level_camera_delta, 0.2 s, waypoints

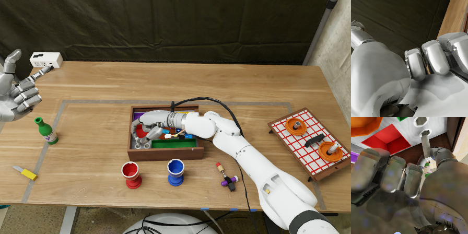R -143 809 494, -49 81 -31, 51 -2 -86, 9, tips -57 -156 223, -56 -173 225, -31 -147 129, -10 -149 125, 9 -156 118. L -355 447 497, 75 -40 53, 15 88 45, 95, tips -64 112 217, -67 226 217, -20 150 122, 1 151 118, 20 157 110. Camera 889, 0 80 59, 100 0 0

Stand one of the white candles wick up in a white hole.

R500505495501499499491t500500500i500500500 L500500500500500500500
